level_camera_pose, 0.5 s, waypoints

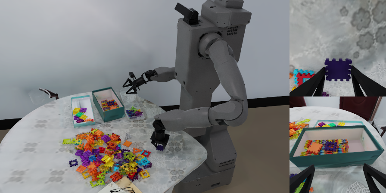R -140 1168 1801, -88 37 -31, -33 0 94, 89. L 97 1265 1300, 6 99 9, 94 -3 -35, 47. Camera 1309, 0 56 83, 100 0 0
R465792700412537469467500594089 L524816575506599509594497465047

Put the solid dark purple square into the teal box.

L492803613502599510599499487036
